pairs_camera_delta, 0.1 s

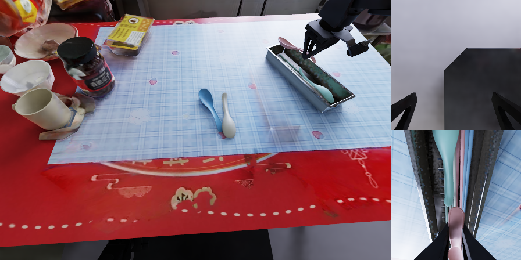R 338 -227 521, -5 42 91, -89 39 -23, 14. L -242 408 696, 0 16 99, 100 -1 0, 99. Base. Camera 422, -1 -50 -86

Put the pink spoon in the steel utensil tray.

R: position x=+13 y=+13 z=+22 rotation rx=-0.4 ry=+1.2 rz=+0.0 grip=-5 | L: rotation rx=+0.1 ry=+0.0 rz=+0.1
